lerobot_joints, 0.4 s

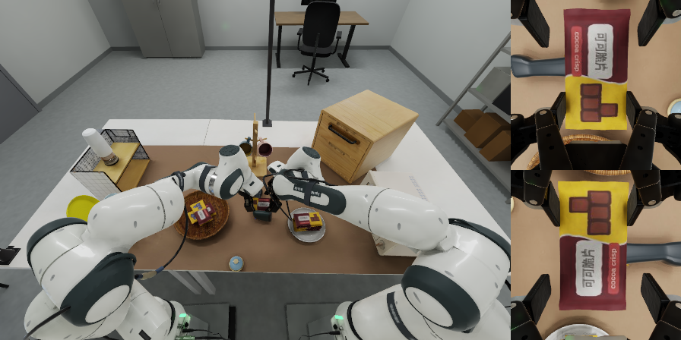R joints 18 -7 15 -131 31 133 -76, 414 -24 160, -2 41 -91, 100 3 -1, 87. L joints -37 -7 -3 -129 -14 129 59, 410 41 159, 0 -20 -98, -100 -3 0, 66. Camera -81 17 964, 65 1 -76, 1 -100 -1
{"right_j1.pos": 18.3, "right_j2.pos": -6.9, "right_j3.pos": 14.7, "right_j4.pos": -131.1, "right_j5.pos": 30.9, "right_j6.pos": 133.5, "right_j7.pos": -76.0, "right_grip.pos": 99, "left_j1.pos": -36.5, "left_j2.pos": -7.0, "left_j3.pos": -3.0, "left_j4.pos": -128.6, "left_j5.pos": -13.7, "left_j6.pos": 128.8, "left_j7.pos": 58.7, "left_grip.pos": 75}

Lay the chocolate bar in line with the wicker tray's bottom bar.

{"right_j1.pos": 16.2, "right_j2.pos": -11.2, "right_j3.pos": 12.7, "right_j4.pos": -133.6, "right_j5.pos": 30.7, "right_j6.pos": 129.8, "right_j7.pos": -79.4, "right_grip.pos": 100, "left_j1.pos": -34.3, "left_j2.pos": -12.8, "left_j3.pos": -0.1, "left_j4.pos": -136.1, "left_j5.pos": -14.1, "left_j6.pos": 131.0, "left_j7.pos": 60.8, "left_grip.pos": 30}
